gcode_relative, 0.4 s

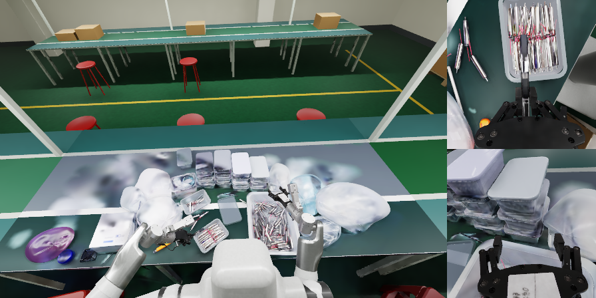R 509 -247 199, 90 33 -29, 30 -94 -14, 70. L 290 236 143, 28 -48 -83, -86 -50 0, 10. Camera -68 36 1161, 69 1 -72, -2 -100 -3

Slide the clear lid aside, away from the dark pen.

T1 G91 G1 X34.7 Y127.3 Z-44.0 A1.8 B8.2 C4.3 S69.8
T2 G91 G1 X0.0 Y0.0 Z0.0 A0.0 B0.0 C0.0 S0.0
